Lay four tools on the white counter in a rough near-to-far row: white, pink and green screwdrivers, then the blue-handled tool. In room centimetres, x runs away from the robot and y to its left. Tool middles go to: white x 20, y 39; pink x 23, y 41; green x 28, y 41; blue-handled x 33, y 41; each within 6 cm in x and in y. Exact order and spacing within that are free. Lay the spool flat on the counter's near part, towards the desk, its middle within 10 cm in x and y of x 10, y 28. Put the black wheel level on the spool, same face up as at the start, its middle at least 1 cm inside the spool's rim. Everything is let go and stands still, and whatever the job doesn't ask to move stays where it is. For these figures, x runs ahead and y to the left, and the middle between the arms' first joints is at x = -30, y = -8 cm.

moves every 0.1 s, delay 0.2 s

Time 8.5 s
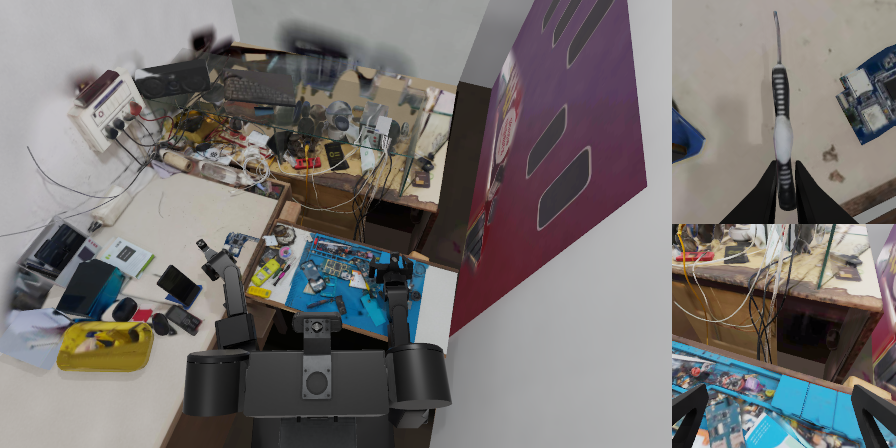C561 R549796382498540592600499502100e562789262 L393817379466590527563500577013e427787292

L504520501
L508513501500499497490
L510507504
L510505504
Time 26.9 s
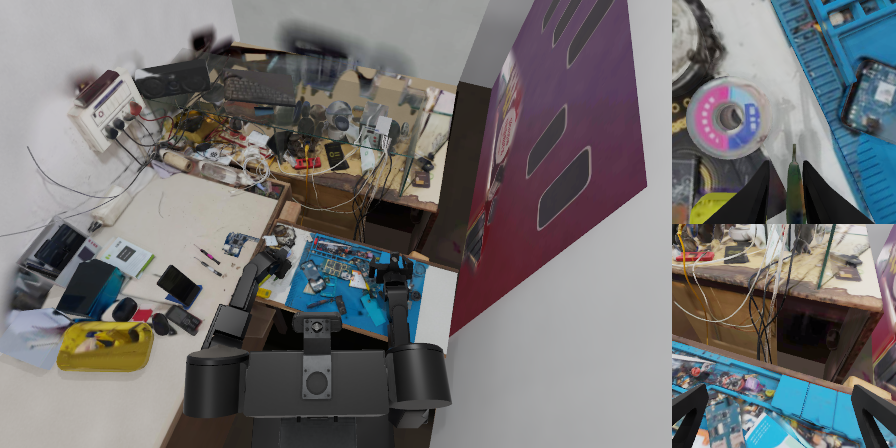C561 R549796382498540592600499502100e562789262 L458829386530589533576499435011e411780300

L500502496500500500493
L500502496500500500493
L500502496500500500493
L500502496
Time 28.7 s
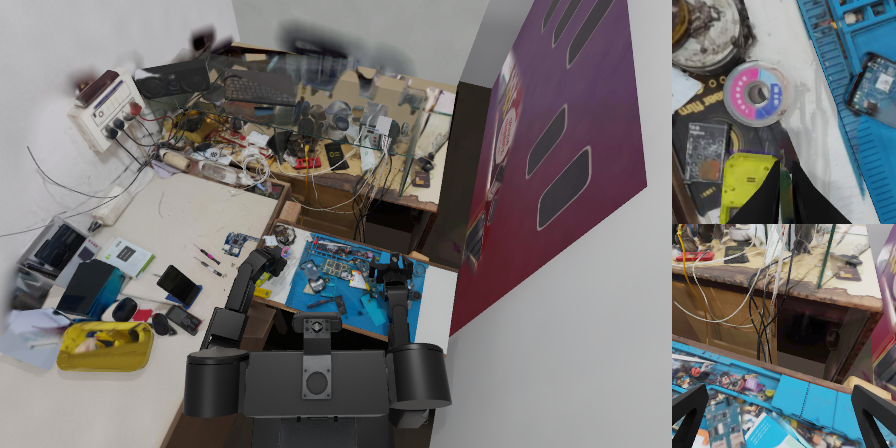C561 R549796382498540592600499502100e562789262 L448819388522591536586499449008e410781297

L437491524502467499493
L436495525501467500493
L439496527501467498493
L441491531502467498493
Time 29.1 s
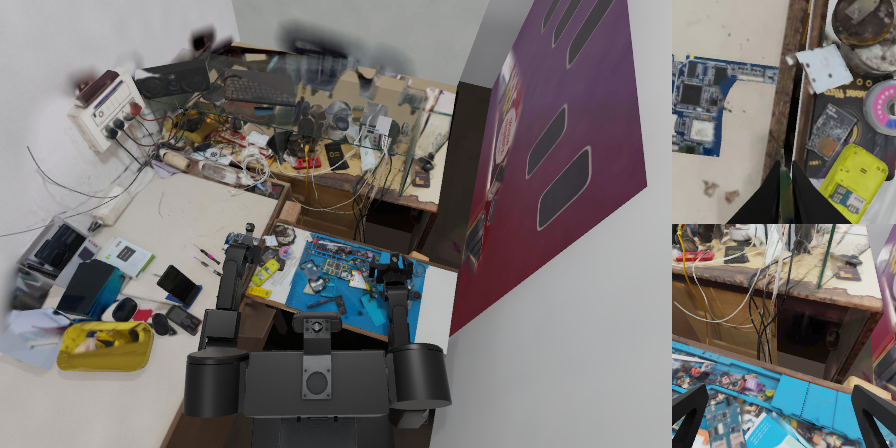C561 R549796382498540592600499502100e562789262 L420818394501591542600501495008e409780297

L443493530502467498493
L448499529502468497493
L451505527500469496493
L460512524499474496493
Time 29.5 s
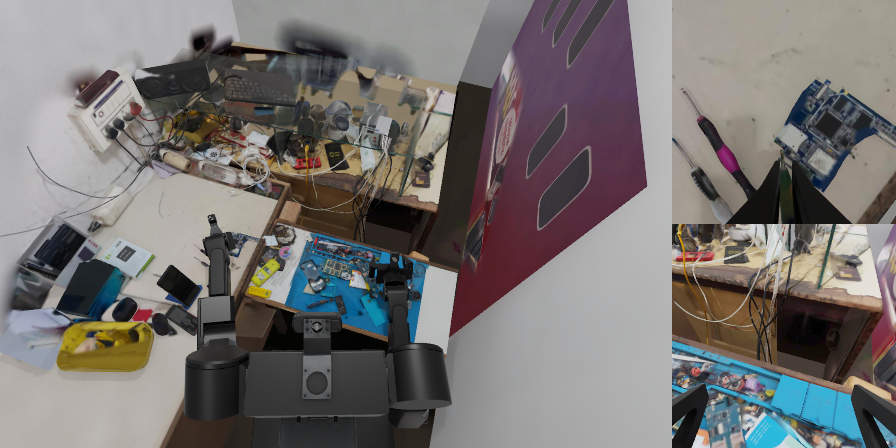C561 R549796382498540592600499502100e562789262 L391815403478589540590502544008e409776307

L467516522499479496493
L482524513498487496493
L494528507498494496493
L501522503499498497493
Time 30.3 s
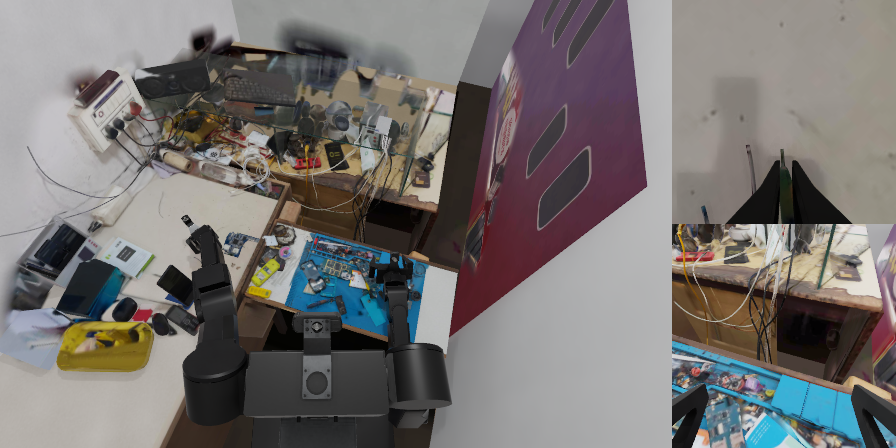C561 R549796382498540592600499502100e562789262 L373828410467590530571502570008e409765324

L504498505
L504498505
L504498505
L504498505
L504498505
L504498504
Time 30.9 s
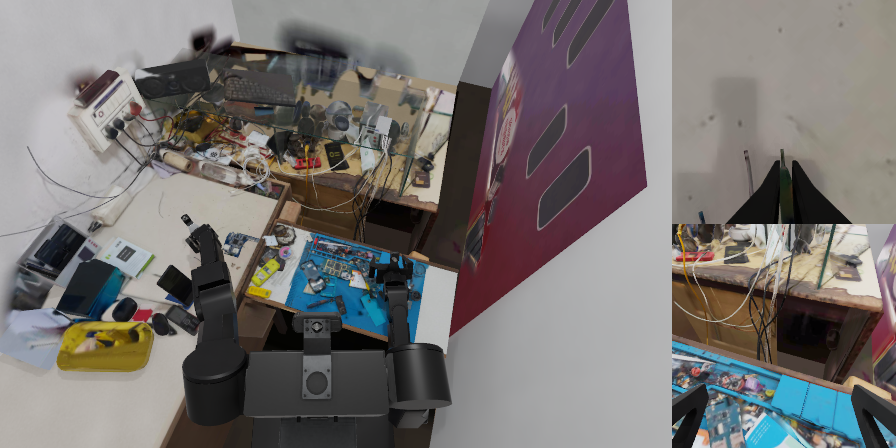C561 R549796382498540592600499502100e562789262 L373828410468590530571502571008e409764325

L503498504
L503498504
L503498503
L502498502
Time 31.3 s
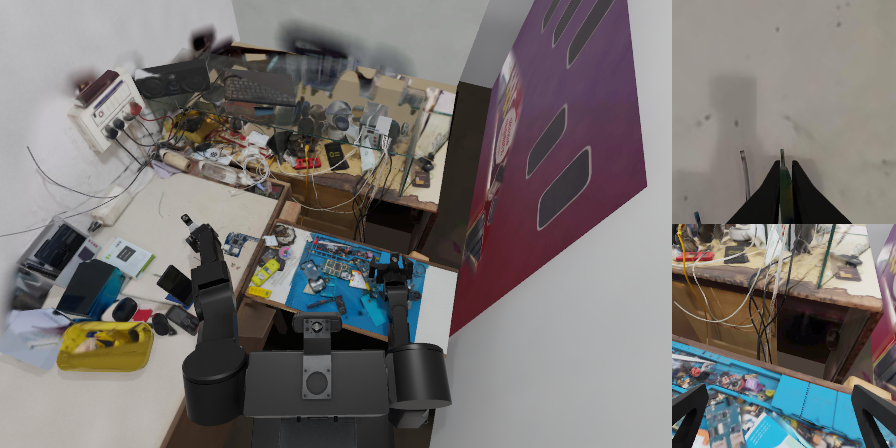C561 R549796382498540592600499502100e562789262 L374828411469590530571501571008e409763326

L502498502
L501499502
L500498502
L501498501
L501498501
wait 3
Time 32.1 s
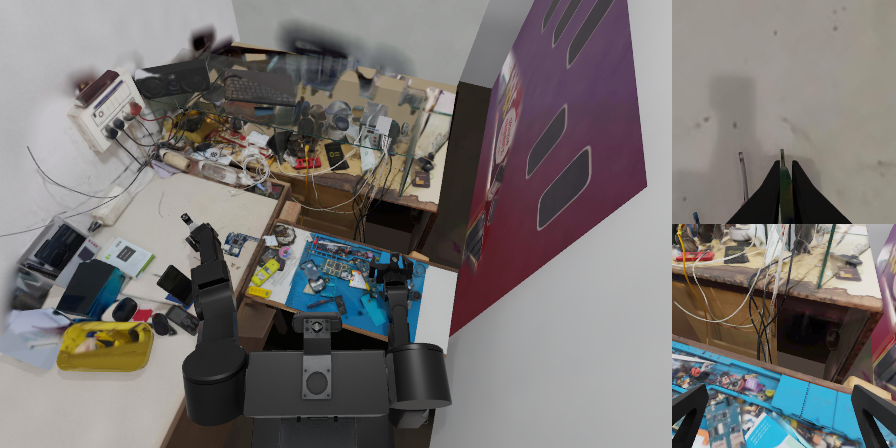C561 R549796382498540592600499502100e562789262 L374828411469590531570500571008e409763326

hold
hold
L501502499
hold
L501501500500500500516
L501501499500500500516
L501501500500501500514
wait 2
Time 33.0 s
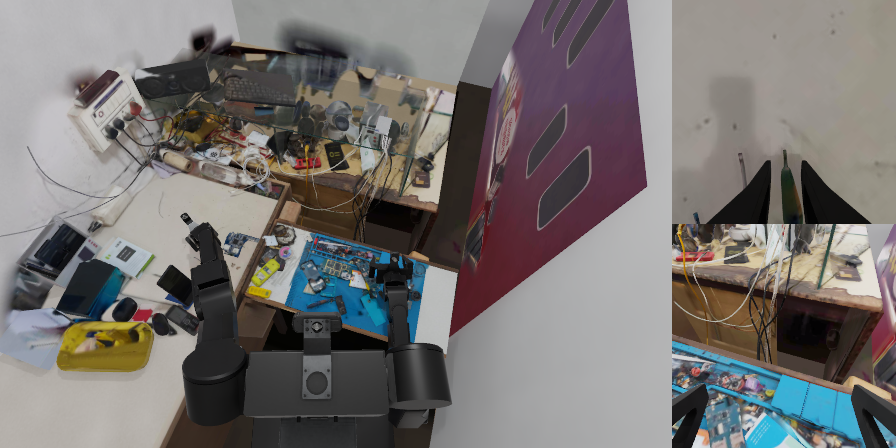C561 R549796382498540592600499502100e562789262 L374827412469590531571500571023e409763326

hold
L501491499499500500513
L501482499499500500513
L513472494502504502508
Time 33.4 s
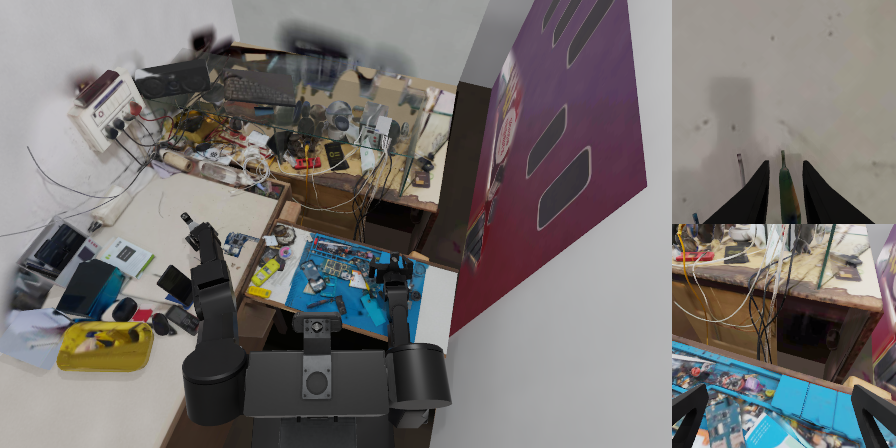C561 R549796382498540592600499502100e562789262 L374826411471591530570499571029e410765324

L527470485502508503500
L547479476505519503500
L558484472506528502500
L559487467507530502500
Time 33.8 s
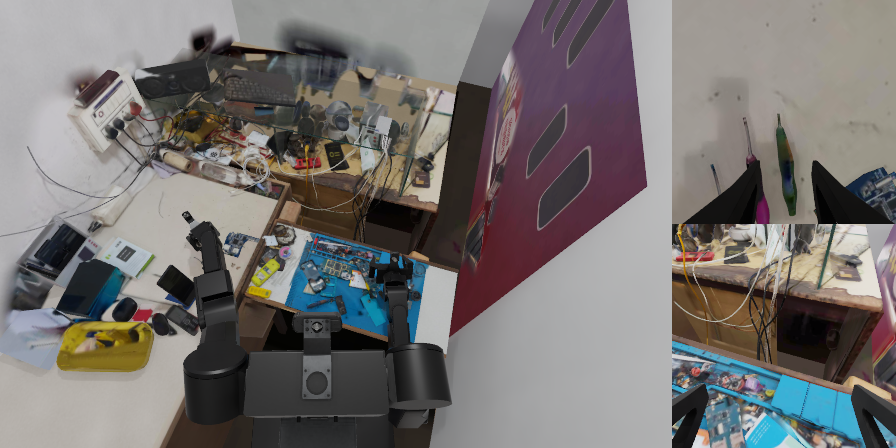C561 R549796382498540592600499502100e562789262 L385818406475591533579499562036e411773313

L559489467507530501500
L561491467506530500500
L561494465505530500500
L559496463504530501500
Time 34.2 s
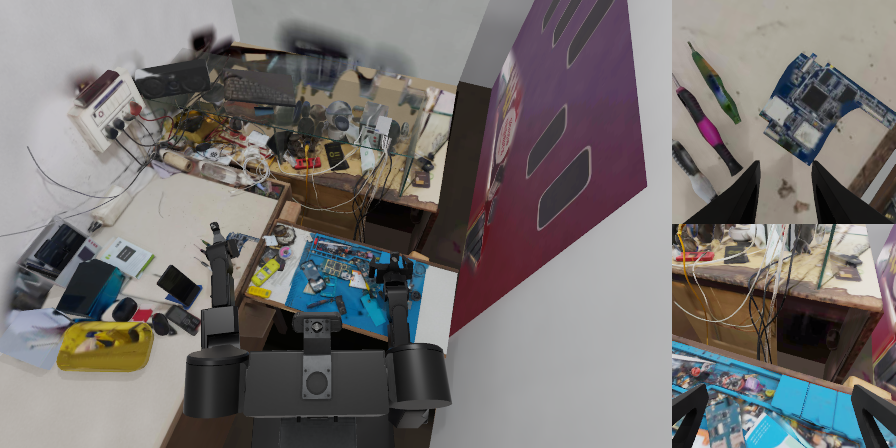C561 R549796382498540592600499502100e562789262 L410816392494588547597495522036e412783292

L557497462504530501500
L554496463504530501500
L551497463504529502500
L552497463504530502500
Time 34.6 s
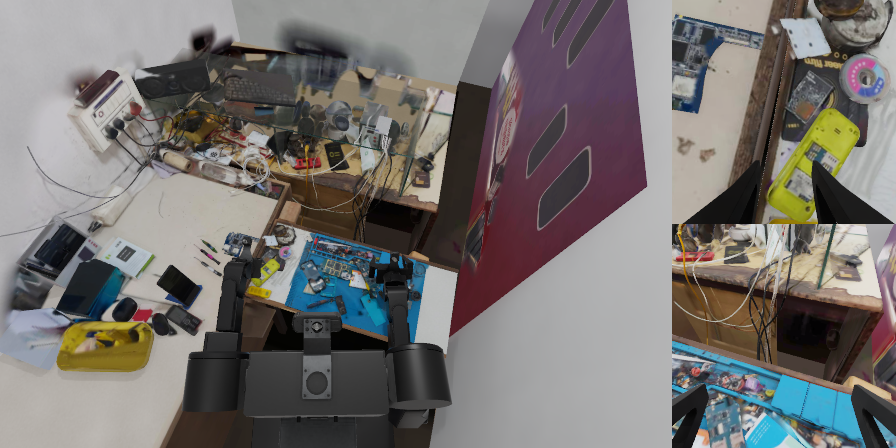C561 R549796382498540592600499502100e562789262 L436816378518585549597493478036e412785279

L556499461504530501500
L554500461504530501500
L554502460503530501500
L550504464503528502500
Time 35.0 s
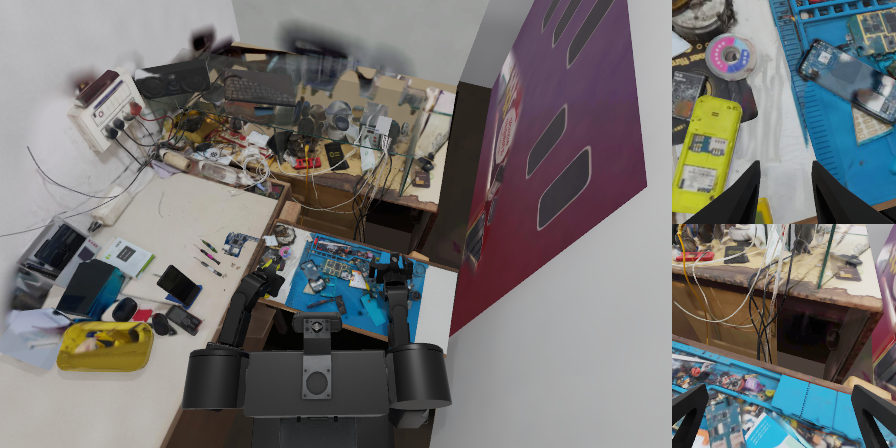C561 R549796382498540592600499502100e562789262 L461815364538582543579495439036e409785274

L546506466502526502500
L536510473502522502500
L527513481503518502500
L512516493502512502500
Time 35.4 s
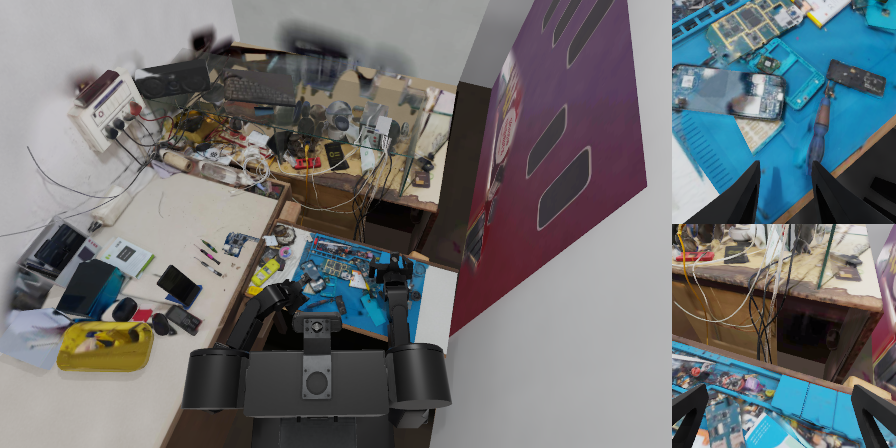C561 R549796382498540592600499502100e562789262 L482816349553580528551497414036e409785275

L501519499501508502500
L493515502500504504500
L490510502499501504500
L491505503500500503500
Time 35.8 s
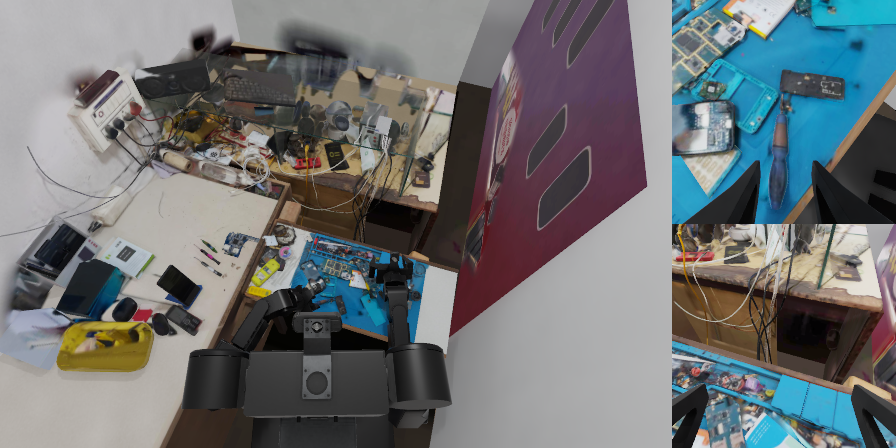C561 R549796382498540592600499502100e562789262 L488820346557579523539498408036e409785278

L491505503501500503500
L492504503
L491505503500500503500
L493504502
L497502502
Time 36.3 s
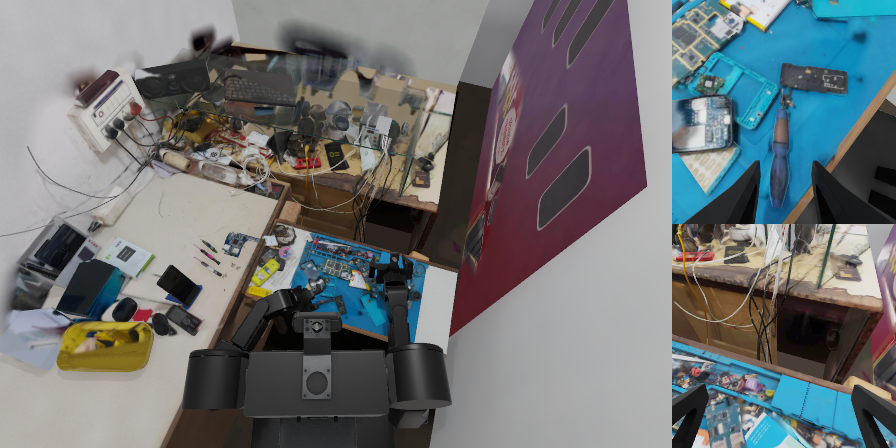C561 R549796382498540592600499502100e562789262 L486821347556580523539499408036e408784278

hold
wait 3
L500505500500501501500
L500510499
L500514498500501500500
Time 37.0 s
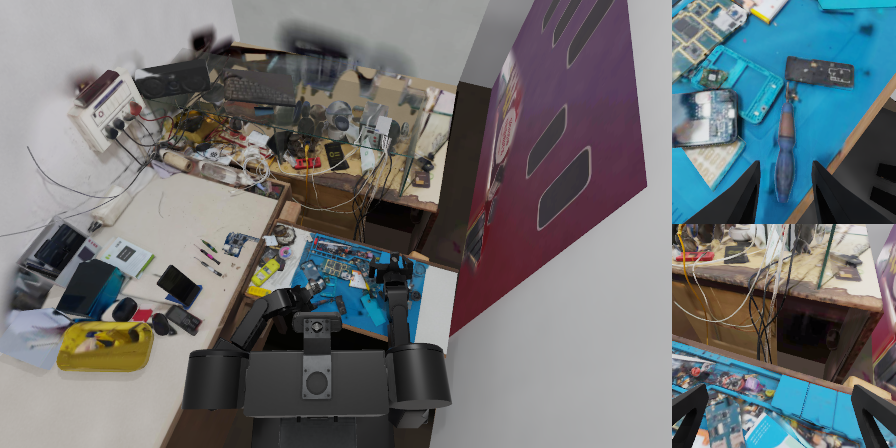C561 R549796382498540592600499502100e562789262 L486822347555581523539500408036e408784279

L500515498
L499513498
L499510498
L500507498
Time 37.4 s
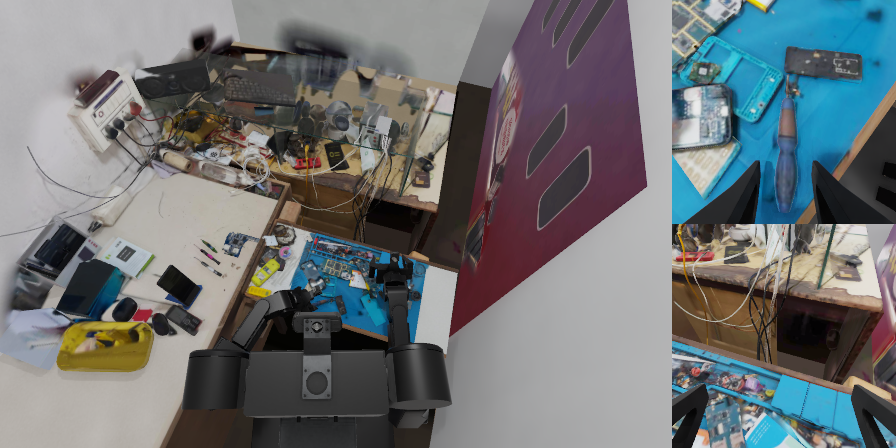C561 R549796382498540592600499502100e562789262 L485827347555581523538500408036e408784279

L501506498
L501504498
L501502498
hold
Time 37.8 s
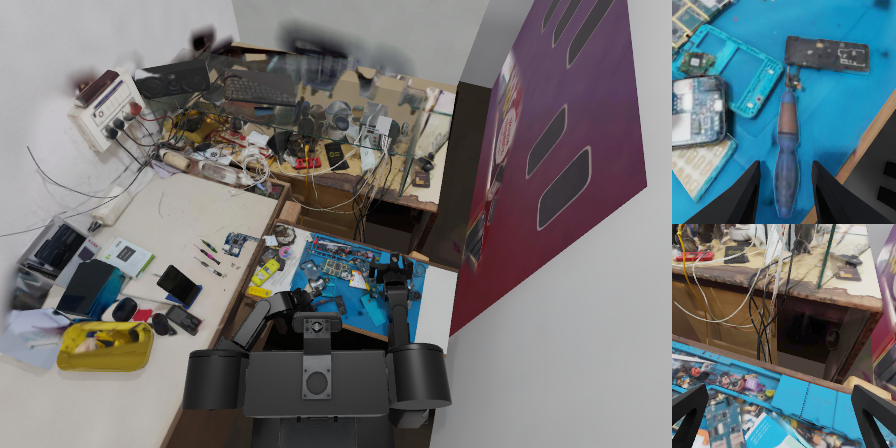C561 R549796382498540592600499502100e562789262 L485829347554581522538500408036e408784279

hold
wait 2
L501500499499501500470
L501500499499501500470
L501500501500500499484
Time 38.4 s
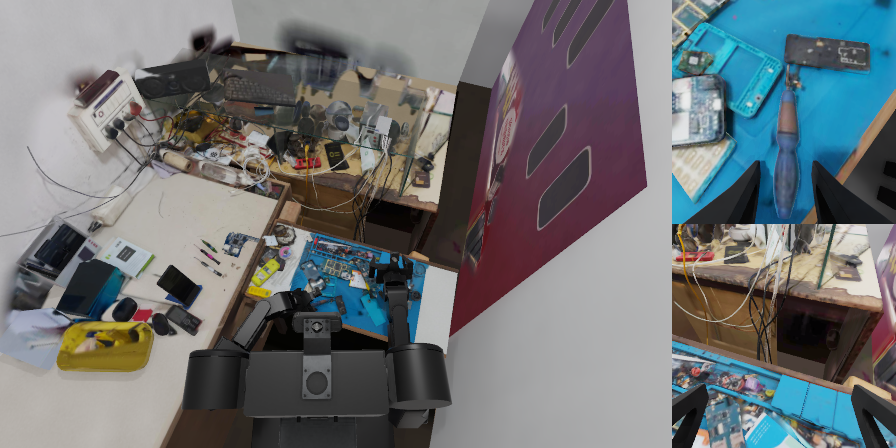C561 R549796382498540592600499502100e562789262 L485829347555581522537500407023e408784279

L500500502500499500492
L499500500499500500492
L500500500500500500492
hold
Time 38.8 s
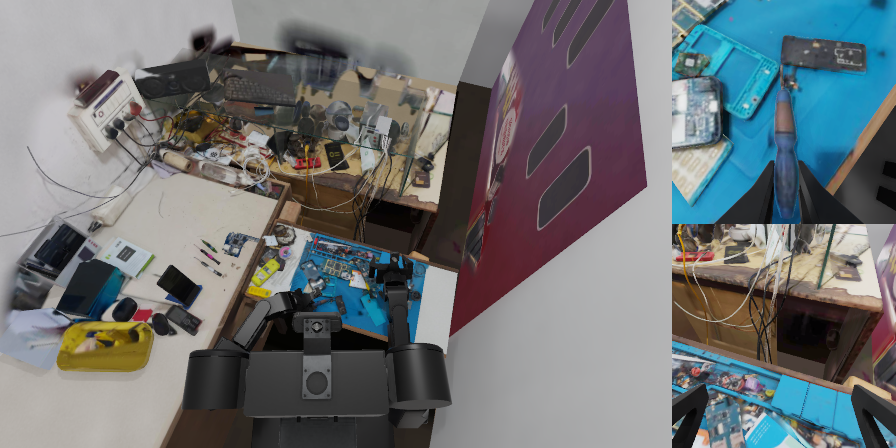C561 R549796382498540592600499502100e562789262 L486829347555581522537500407016e408784279

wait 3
L500492500
L500483500
L492470507501497499490
L484459516502494498490
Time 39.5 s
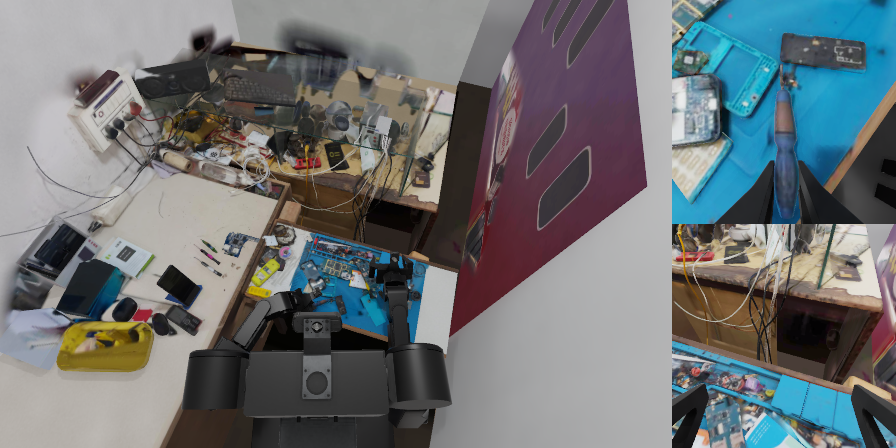C561 R549796382498540592600499502100e562789262 L485828346553582520537498407016e407784279

L463465529504483499490
L450473539504473500490
L444484538503469500490
L447492531502469499490
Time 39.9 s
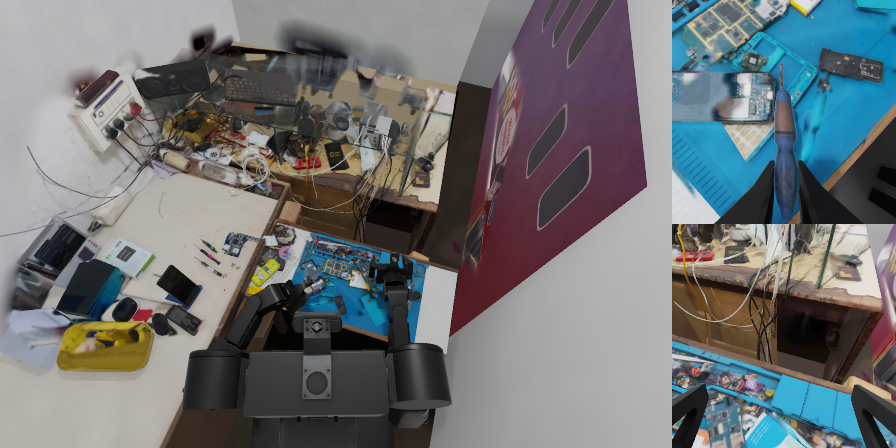C561 R549796382498540592600499502100e562789262 L472817357547582533559499419016e405783277

L447497531500469500490
L449497534501469499490
L452498536501468499490
L451498536500468499490
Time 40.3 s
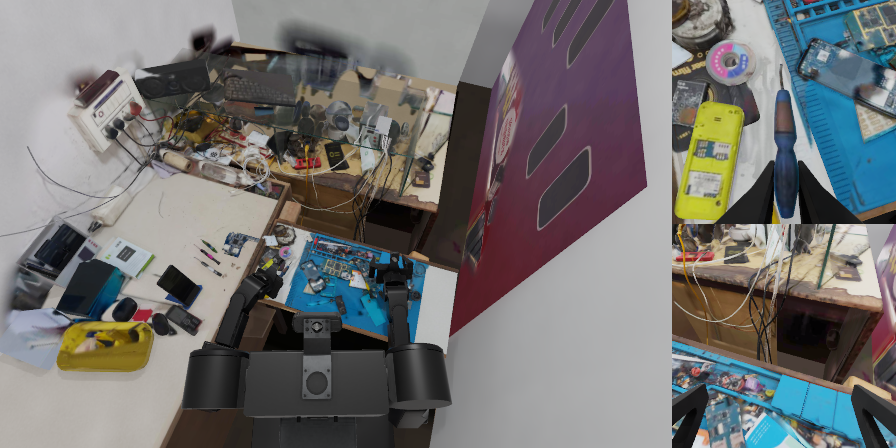C561 R549796382498540592600499502100e562789262 L449815371527582551588500453016e407784275

L451494541502468498490
L449495541502468499490
L450498538501469499490
L451499538501469498490
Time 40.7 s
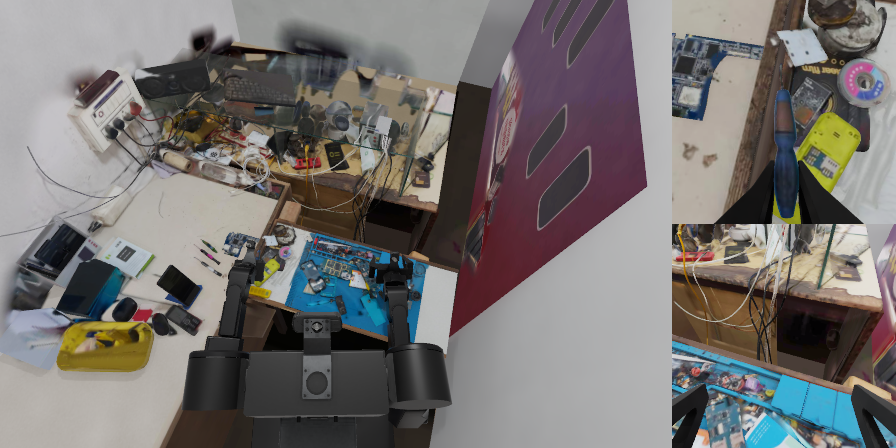C561 R549796382498540592600499502100e562789262 L426815385500581558600501499016e414786281

L451499539501468498490
L451500539500468499490
L454504538500470499490
L457509536499471498490
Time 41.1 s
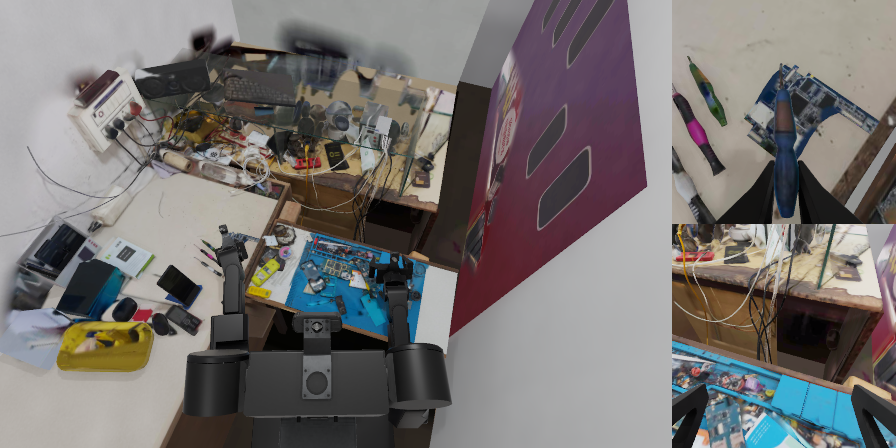C561 R549796382498540592600499502100e562789262 L403815400472580553589501545016e419783298

L465518528498478498490
L473524523498485497490
L487530510497492497490
L494532502496496497490
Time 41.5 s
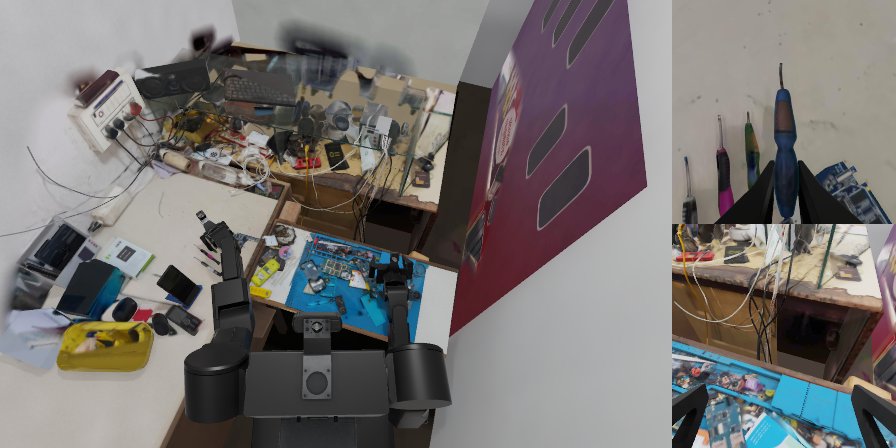C561 R549796382498540592600499502100e562789262 L385817413456579543570500572016e421775317

L497523499498498498490
L497514498
L495503501
L495498504
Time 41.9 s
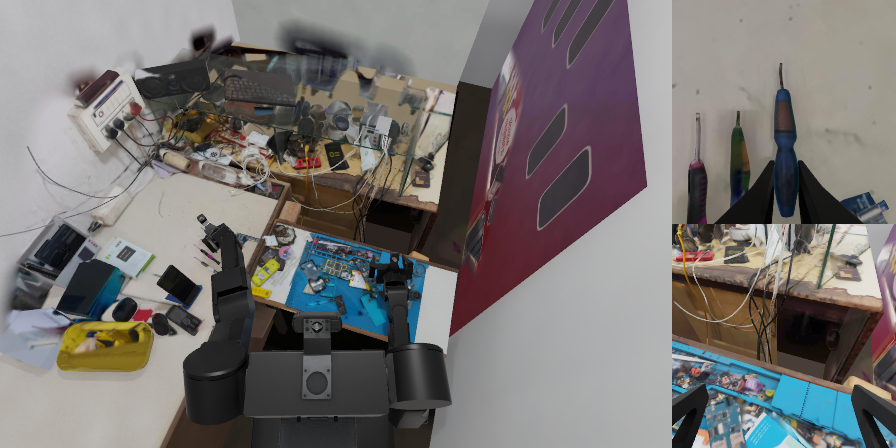C561 R549796382498540592600499502100e562789262 L385828413457582538568501574016e421771323

L495498503
L495497501
L494497500
L494497500
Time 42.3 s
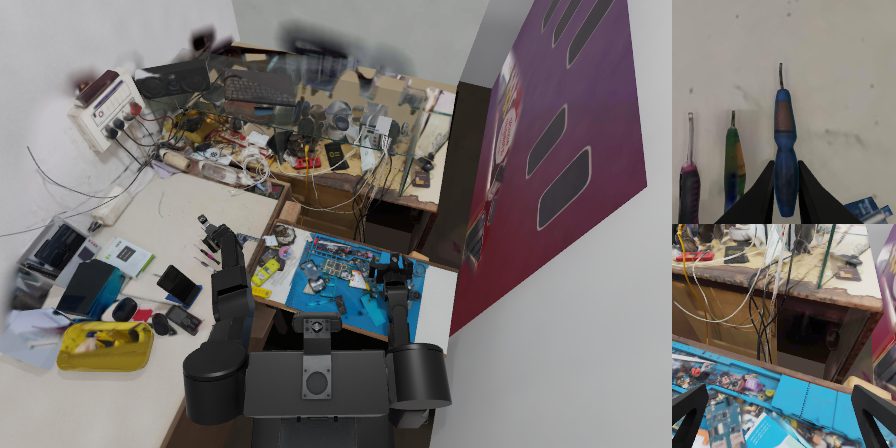C561 R549796382498540592600499502100e562789262 L385828414457581539568501574016e421770324

L494497500
L495497501
L497497501
L499498501
L500498501
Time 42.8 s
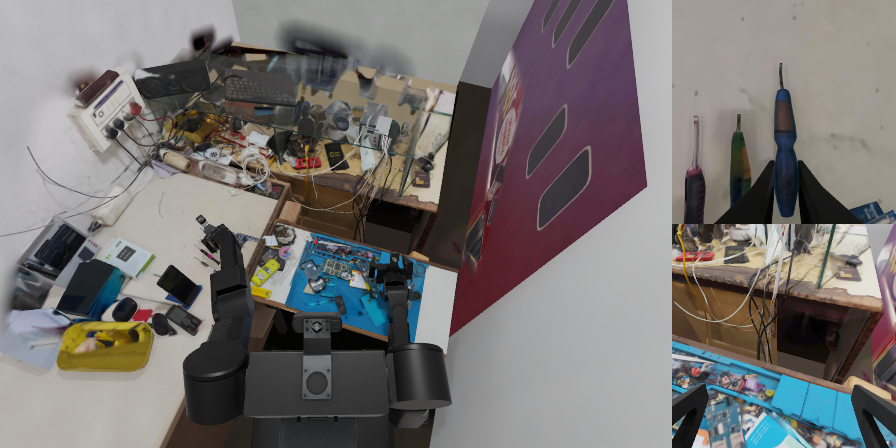C561 R549796382498540592600499502100e562789262 L384828414456581539567500574016e421770324

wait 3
L500499501501500500514
L500499501500500500514
L500500500500500500511
hold
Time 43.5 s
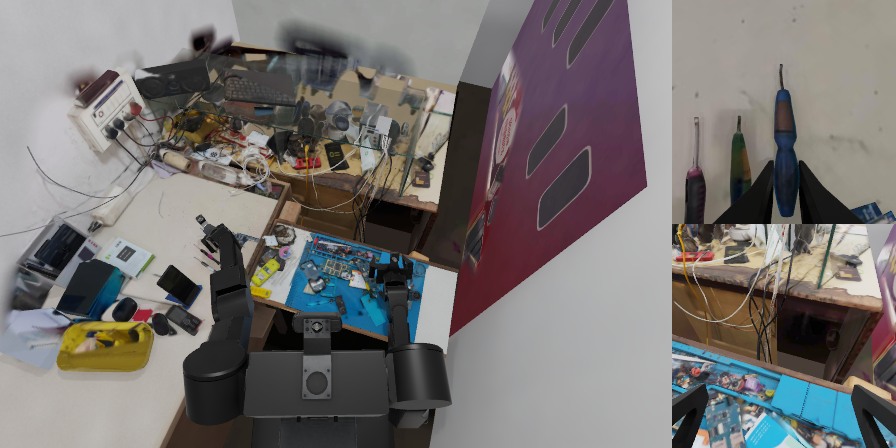C561 R549796382498540592600499502100e562789262 L384828414457581539567500574027e421770324

hold
hold
R505503496497495499460 L500491500
R510506491495489497460 L500483500
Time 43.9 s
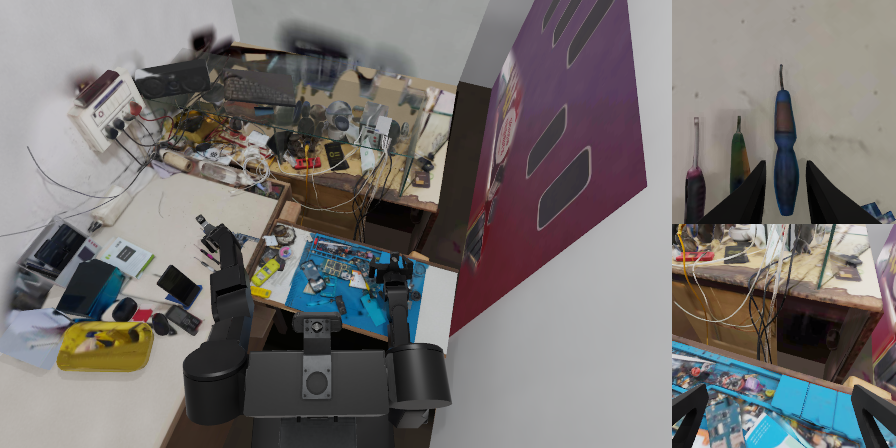C561 R549796382498540592600499502100e565789261 L384828414457581539567500574028e421770323

R527510483491482492470 L507471496499512501500
R537516475487476490491 L516469488497523501500
R545519471486473488500 L520477476497531502500
R546523471484472488500 L525481474497535501500
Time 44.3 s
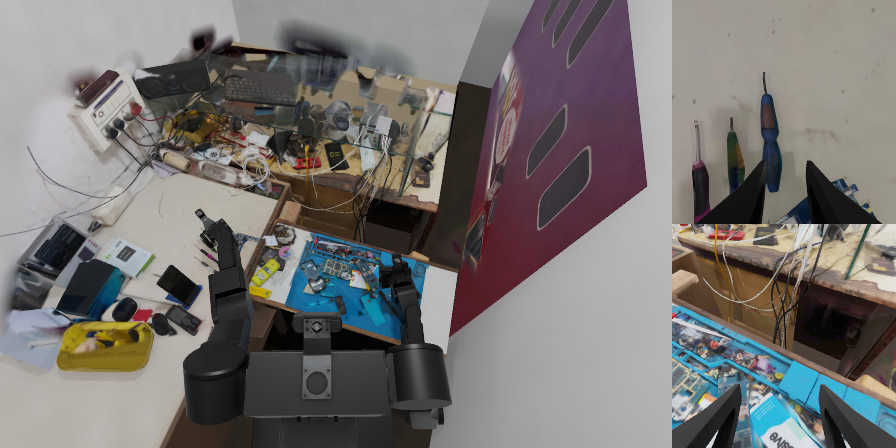C561 R552799376475550583595497531054e580782261 L389819413468585542578498563028e418773318

R547525471483472488500 L526485476498531500500
R545525472484472488500 L525491479498527500500
R538521479486476490500 L520497484497520500500
R532515485488481492500 L513501486497514501500
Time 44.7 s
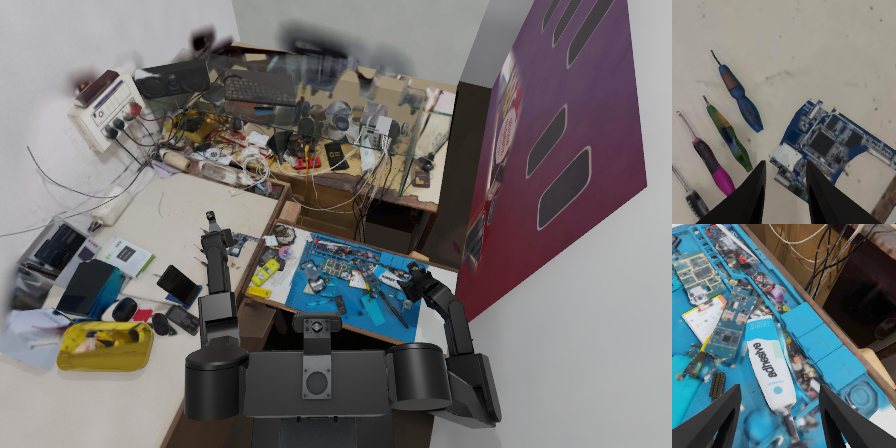C561 R567807362453571553571495571054e607765264 L400813404491587548598498521028e411778304

R524511490492487495500 L508503492499507501500
R518509493494491496500 L503505494
R511506497496496497500 L502506495
R507502501 L502506495
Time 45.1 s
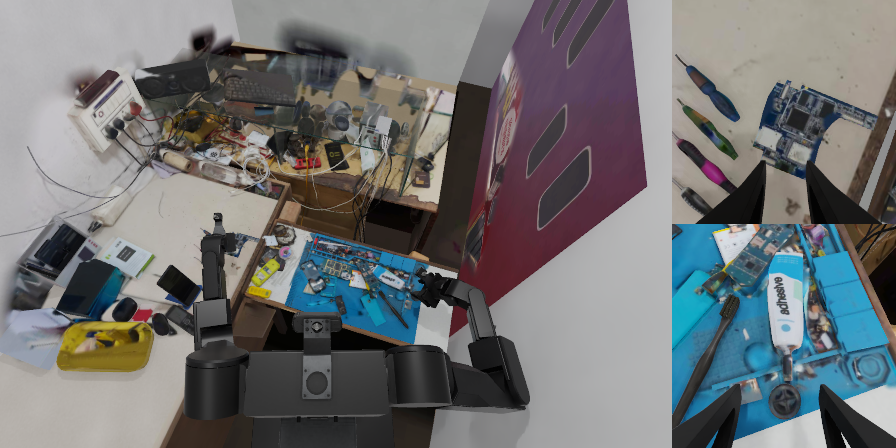C561 R575811357448579532553500585054e617754271 L403812402496588548600499510028e408779300

R503499501 L502506495
R503500500 L501505496
R503499500 L501502498
R503499501
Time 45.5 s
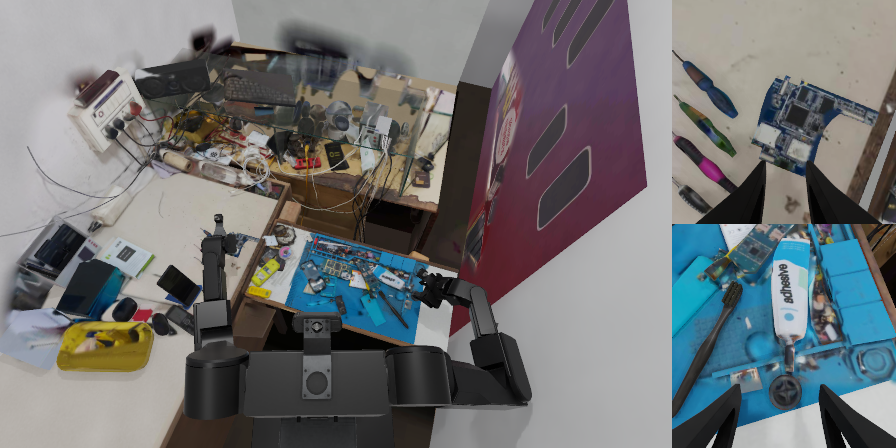C561 R576812356449580531552500586054e618753273 L404813401496588547600500509028e408779300

hold
hold
hold
hold
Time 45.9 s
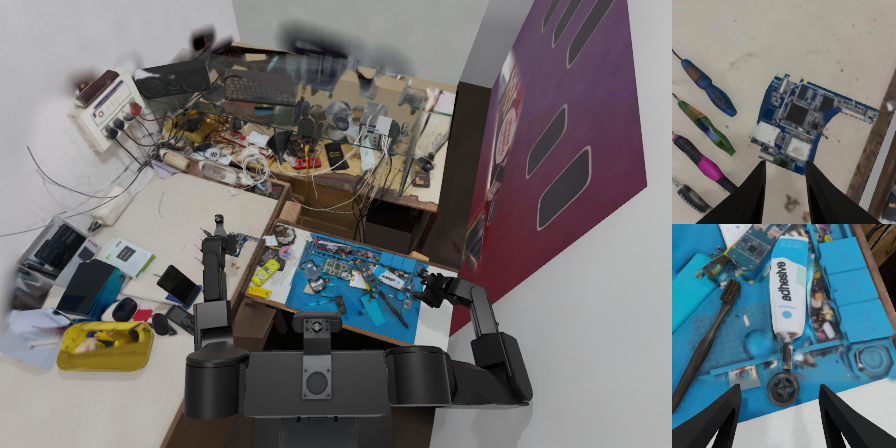C561 R577812357449581531552500586054e618752274 L404813401496588547600500509028e408779299

R501507500501494501500
R501514500501487501500
R505523503499482501500
R503528504500477503500
R500526505499482504500
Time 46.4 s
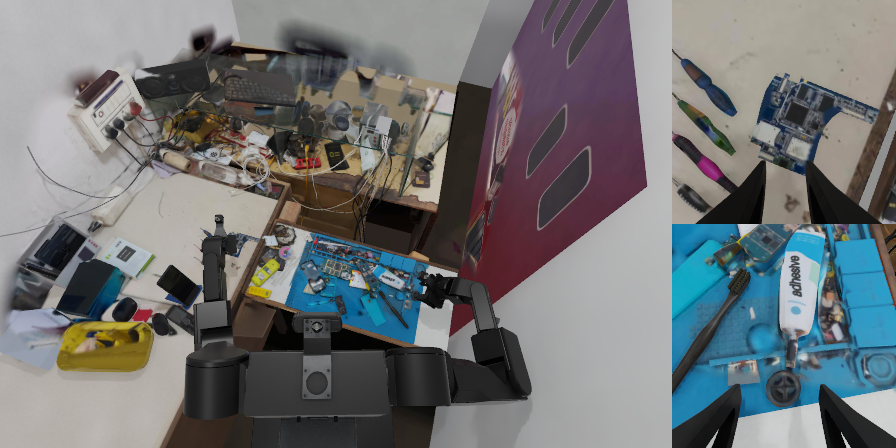C561 R579817356445581521533498594054e618752280 L404813401496588547600500509028e408779299

R493524501498486503500
R494522497498492500500
R496517497
R495511499e498499507
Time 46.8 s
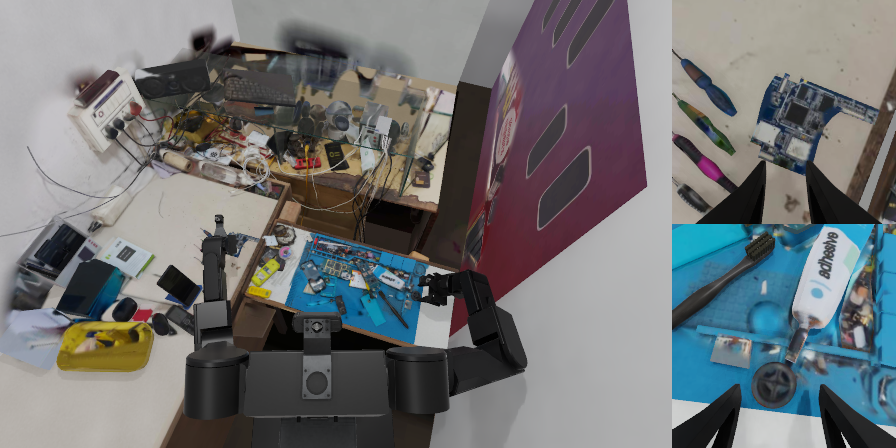C561 R580825357440579508513499599054e617749291 L404813401496588547600500509028e408779299

R492510499e498499507
R495505499
R498503501
R497502501
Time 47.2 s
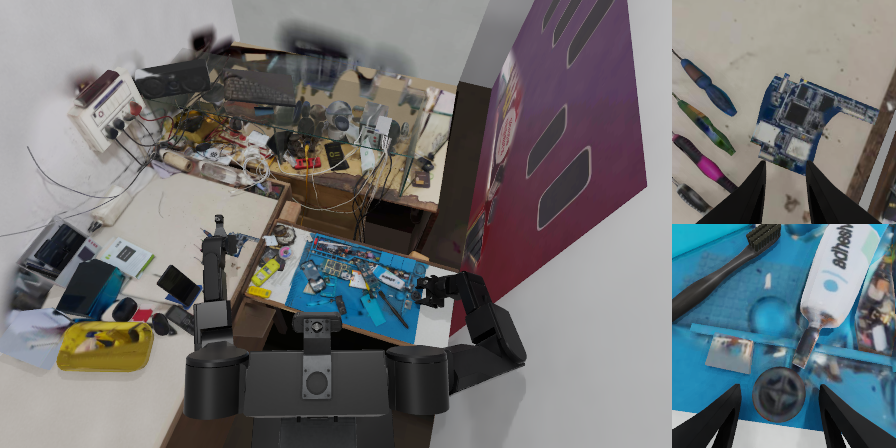C561 R579828357439579508514500599054e617749294 L404813401496588547600500509028e408779299

R496502500
R496501500
R496501500
R497501500
R498501500
R498500500
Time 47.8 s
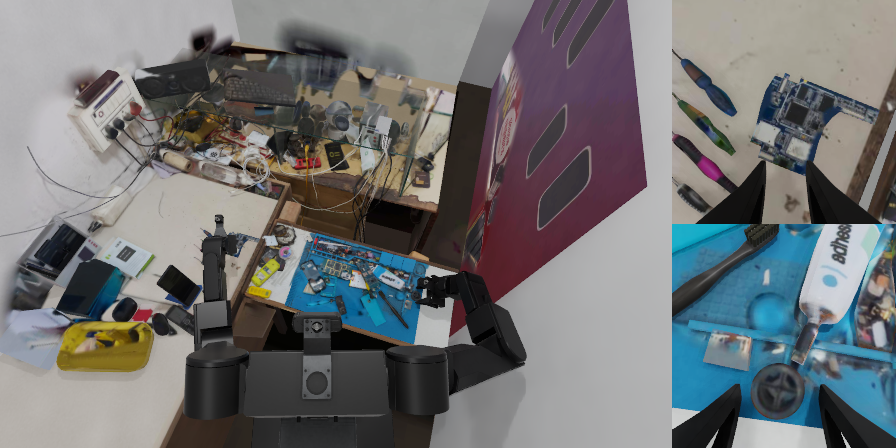C561 R579828357439579508514500599054e617749294 L404813401496588547600500509028e408779299

R498500500
R498500500
hold
R498501500
R498501499
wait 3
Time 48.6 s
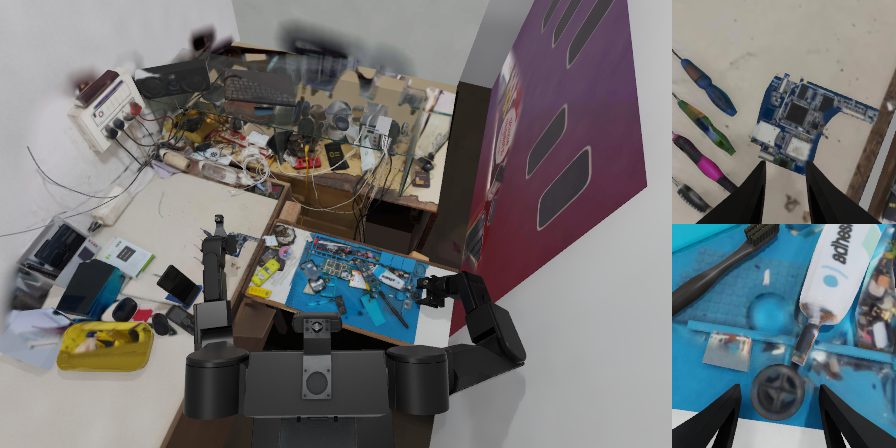C561 R579829357439579508514500599054e617749294 L404813401496588547600500509028e408779299

R500500500500500500467
R500500500500500500467
R500500500500500500481
R500500500500500500487
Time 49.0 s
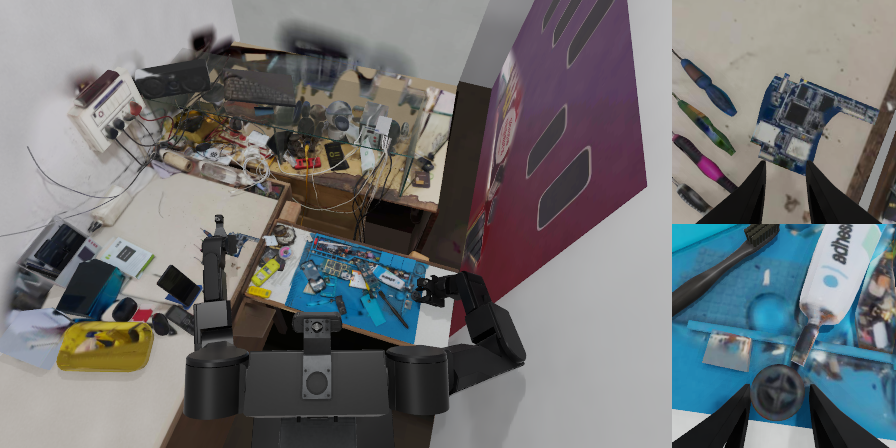C561 R579829357439579508514500599035e616749294 L404813401496588547600500509028e408779299

R500500500500500500487
R500500500500500500487
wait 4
R500492500
R500483500
R492469505
R484462507501501500490
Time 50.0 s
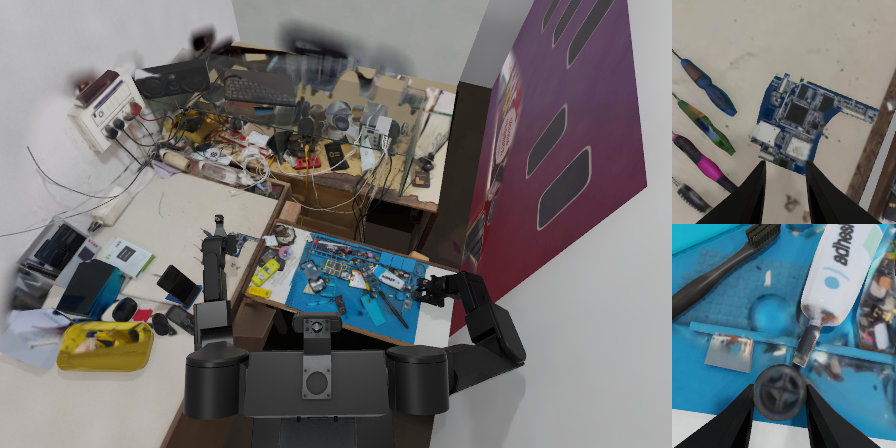C561 R577826357439579508513501599035e616749293 L404813401496588547600500509028e408779299

R466467515503503500490
R450476521503506501490e488515503
R431490521502506503490e481520512
R437500513499502499490
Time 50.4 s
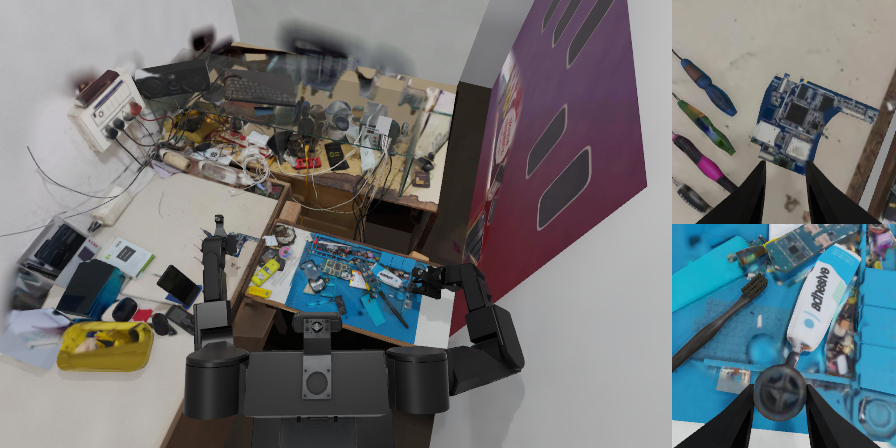C561 R565813364439578515523499597035e614753292 L404813401496588547600500509028e408779299

R433495521501505502490
R433494524502505501490
R432494521502504502490
R432495521501504502490
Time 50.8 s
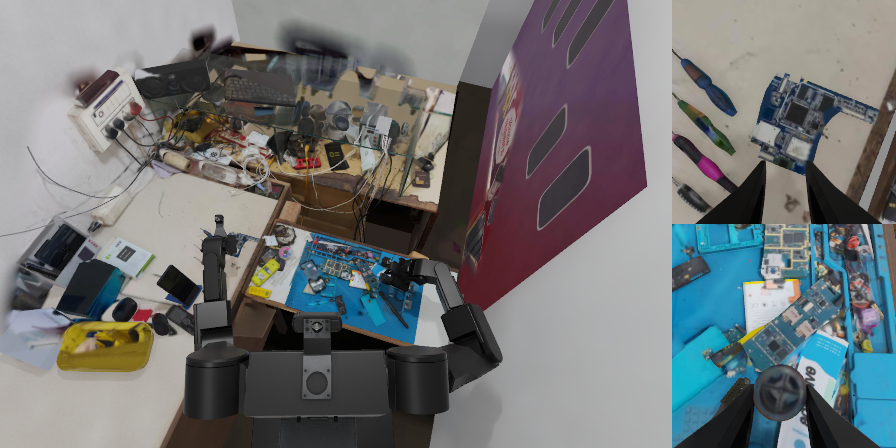C561 R541814371443580518531500595035e603763298 L404813401496588547600500509028e408779299

R433494522501505501490
R434495523502505501490
R434495522502505501490
R435497521500506501490
